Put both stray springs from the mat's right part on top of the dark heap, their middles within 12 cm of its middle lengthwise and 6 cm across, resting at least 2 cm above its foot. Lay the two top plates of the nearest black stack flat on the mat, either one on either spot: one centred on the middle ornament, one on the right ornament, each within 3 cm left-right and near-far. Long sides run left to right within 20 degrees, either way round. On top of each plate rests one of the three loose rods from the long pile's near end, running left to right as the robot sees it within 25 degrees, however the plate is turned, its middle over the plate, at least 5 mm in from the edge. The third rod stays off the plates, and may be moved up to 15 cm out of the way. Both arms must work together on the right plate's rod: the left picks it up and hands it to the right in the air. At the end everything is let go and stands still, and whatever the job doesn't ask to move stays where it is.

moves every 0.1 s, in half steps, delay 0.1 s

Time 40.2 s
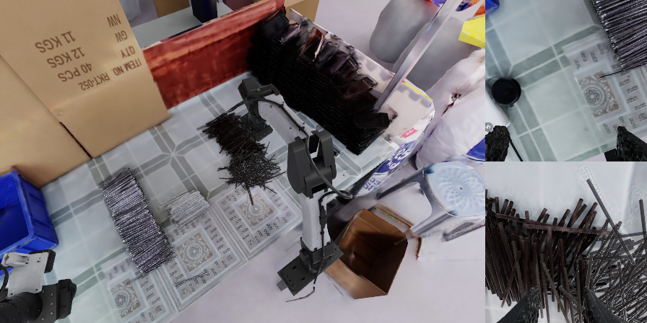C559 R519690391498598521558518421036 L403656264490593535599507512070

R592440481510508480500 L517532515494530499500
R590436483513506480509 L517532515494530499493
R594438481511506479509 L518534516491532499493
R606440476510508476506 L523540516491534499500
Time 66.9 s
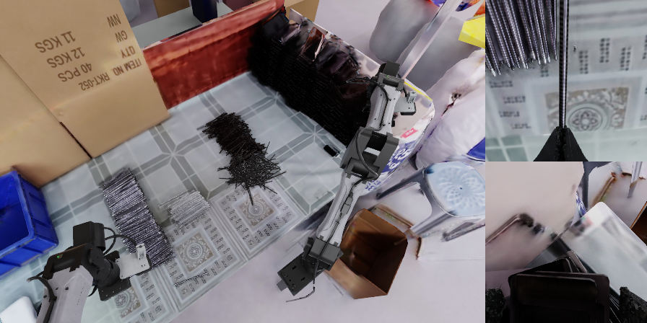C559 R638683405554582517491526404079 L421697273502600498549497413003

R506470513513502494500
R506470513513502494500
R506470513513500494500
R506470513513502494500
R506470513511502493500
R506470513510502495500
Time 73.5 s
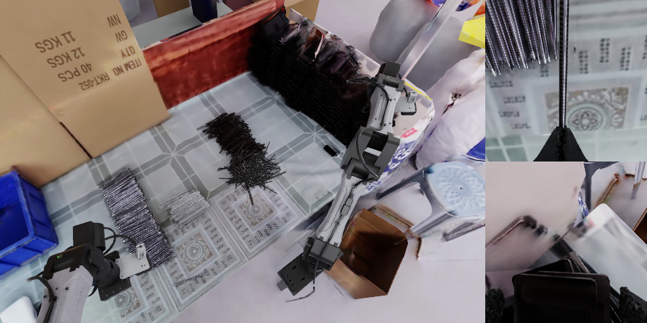C559 R638682405555581518491527404079 L421697273502600498549497413003

R507522493496502502500
R509528494493502503500
R508532495493502503500
R509530496493502503500
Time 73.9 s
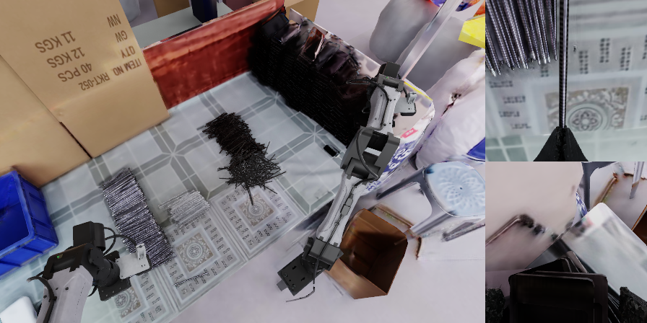C559 R638683405555582518491527404079 L421697273502600498549497413003

R508536498493502503500
R507540497492502505500
R507540500493502503500
R506540499493502503500
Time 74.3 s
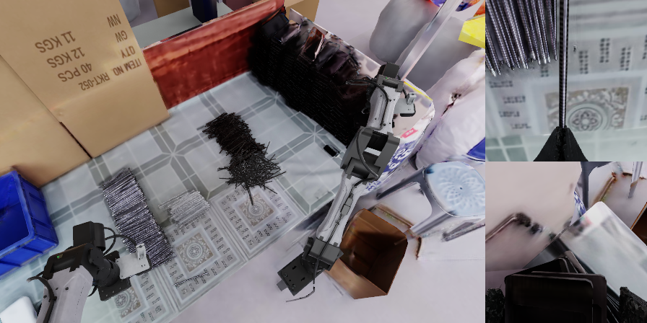C559 R638684404554582517491525404079 L421697273502600498549497413003

R506542499493502503500
R506544499492502505500
R506548499492502505500
R504540500493502503500
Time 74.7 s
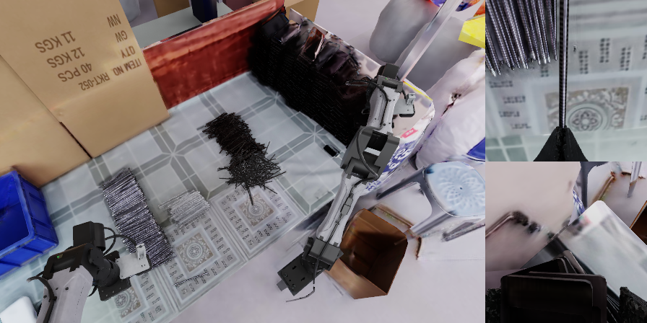C559 R638686404554583516491524403079 L421697273502600498549497413003

R506526499
R506522499
R506522499
R506522499
R506522499
R504520500
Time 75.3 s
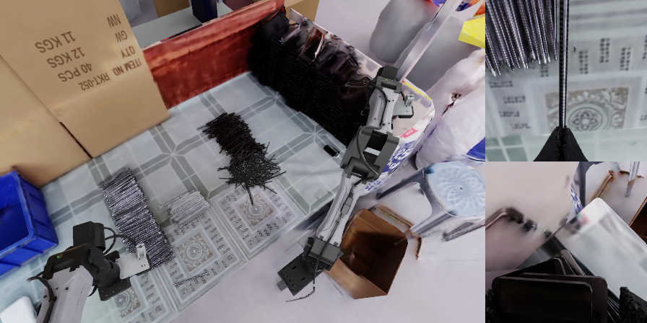C559 R638688404553583515491523403079 L421697273502600498549497413003

R504514500
R504502500
R506500499
R504500500
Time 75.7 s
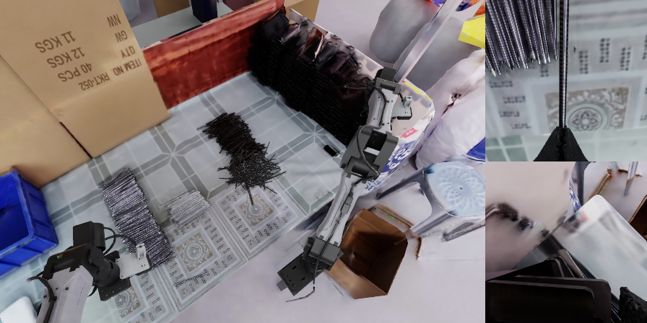C559 R638689405553584514490523403079 L421697273502600498549497413003

R504500500
R506500499
R504500500
R504500500
R504500500
R504500500
R504500500
R504500500
R504500500
R504500500
R504500500
R504500500
R504500500
R504500500
R504500500
R506500499
R506500499500502500460
R506500499500502500460
R504502498500502500460
R502506497499500502460
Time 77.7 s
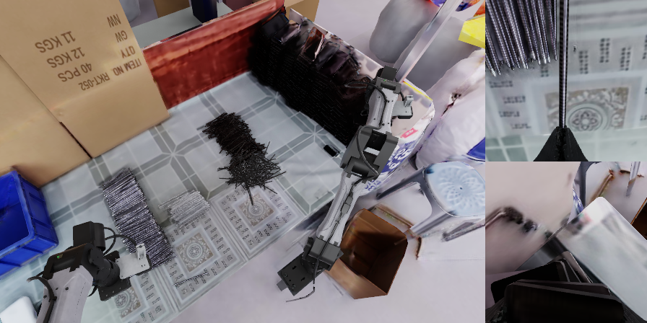C559 R638688405553583515490524403053 L421697273502600498549497413003

R502504497498500499460
R502504497497500501460
R501506494
R501506494
R506498494500502500490
R508492491
R512484489503504499490
R517478484
R518474483504504498490
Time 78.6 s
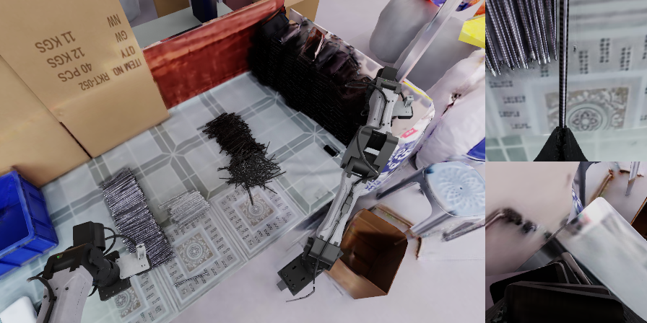C559 R639688405553583515489524403053 L421697273502600498549497413003

R516468482505504496490
R509468485504502498490
R505468484
R503470483
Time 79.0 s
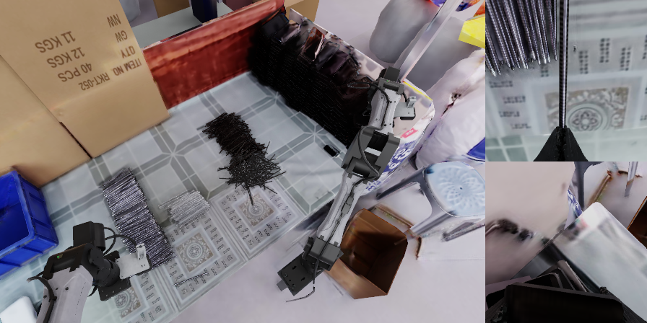C559 R640688404554583514488524404053 L421697273502600498549497413003

R502468485
R502468485
R501468487
R501468487
R501468487
R501468487
R503468488
R503468488
R501468487
R503468488
R503468488
R501468487
R503468488
R503468488
R501468487
R503468488
R503468488
R501468487
R503468488
R503468488
R501468487
R501468487
R503468488
R501468487
R503460488505502496490
R503452488508502495490
R503446488509502494490
R503438488509502494490
R501440487509500494490
R502440489509500494490
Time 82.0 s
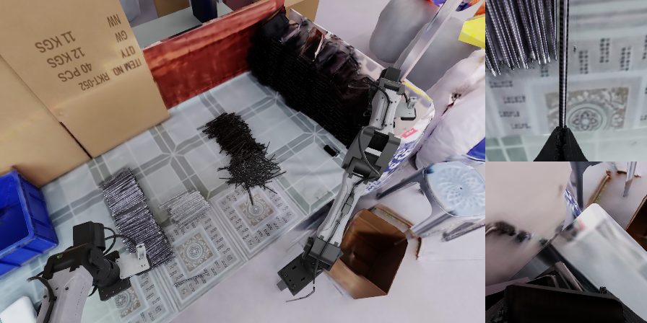C559 R640688403554583514488524404053 L421696273502600498549497413003

R502440489509500494490
R501442491509500494490
R500442493509500494490
R500442493509500494490
R500442493509500494490
R500442493510500495490
R500440496510500495490
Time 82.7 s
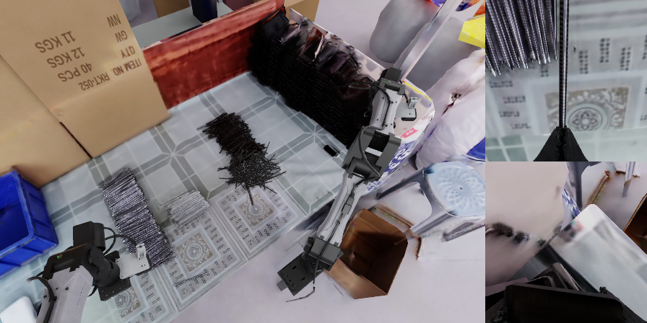C559 R641688403554583514488524404053 L421696273502600498549497413003

R500446496509500494490
R500454496508500495490
R500458496508500495490
R500458496508500495490
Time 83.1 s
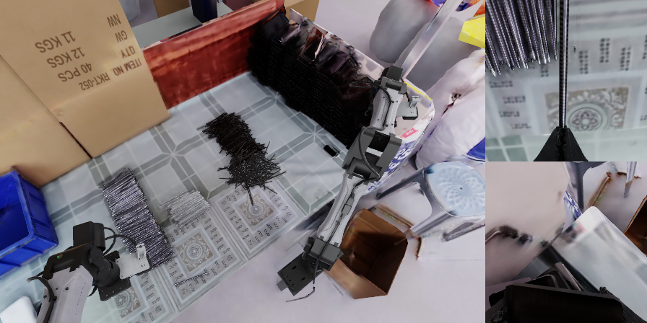C559 R641686403554583514488525404053 L421696273502600498549497413003

R500458496508500495490
R500458496508500495490
R500458496508500495490
R501462498508500495490
R502476501505500496490
R503494502
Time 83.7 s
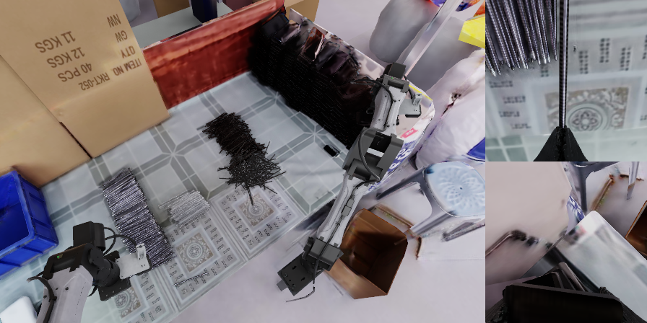C559 R640680402556581517488528405053 L421696273502600498549497413003

R502508504
R502510504
R502510504
R502510504
R502510504
R502510504
R489502488
R475494473
R455484458500490500490
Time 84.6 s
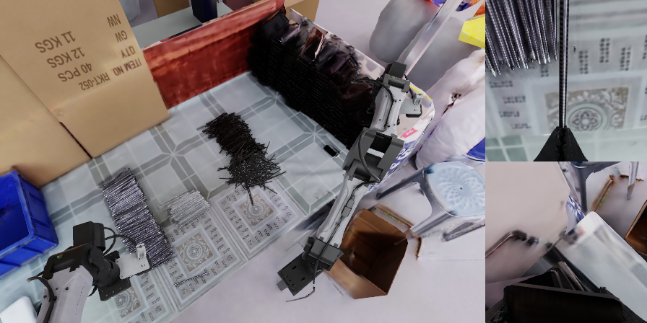C559 R638682398554583514488524404053 L422696273502600498549497413003

R443464462508482495490
R457460483511482493490
R453472504512468496490
R447490517509454496490
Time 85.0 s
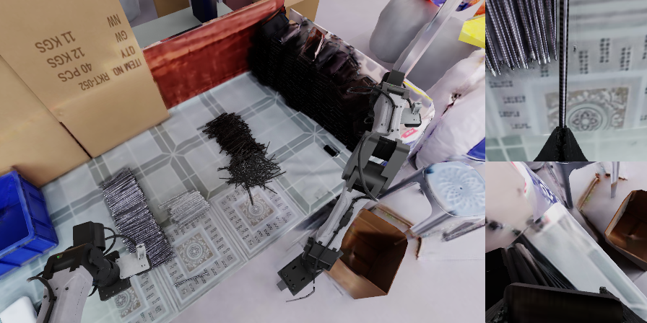C559 R633676388555582517492525403053 L422696273502600498549497413003

R434512508502444501490
R430506511504438500490
R432496519507434500490
R432492519508434498490
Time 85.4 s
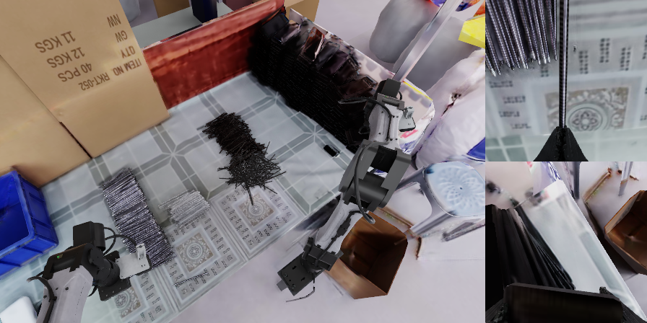C559 R623679382548584525514521403053 L422696273502600498549497413003

R429494520507432500490
R428500517507432500490
R425502515507430500490
R424504512507430500490
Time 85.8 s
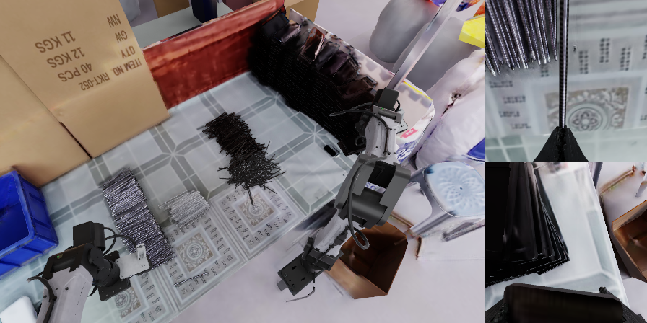C559 R614680378538585536540520410053 L422696273502600498549497413003

R424502512507430500490
R427500511507430500490
R425502510507430500490
R425502508506430499490
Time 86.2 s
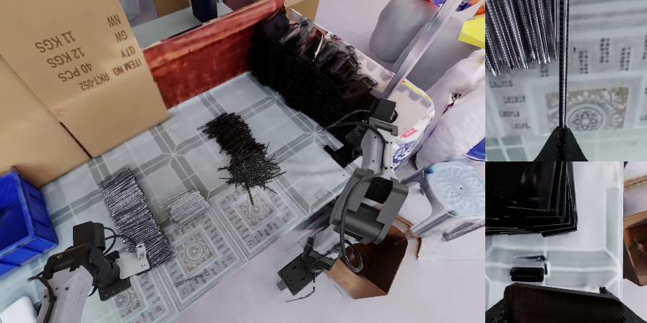C559 R605681374526586544563519425053 L422696273502600498549497413003

R425504503506432499490
R425506500506430499490
R419508497504430500490
R419510494504430500490
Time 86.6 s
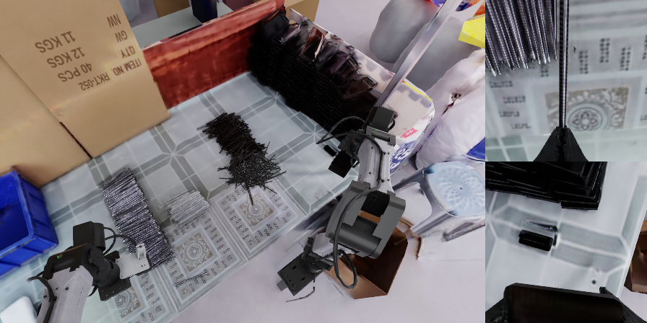C559 R597681371516586548580517442053 L422696273502600498549497413003

R416512491503430502490
R413514484501430503490
R411516480500428504490
R408518478500428504490
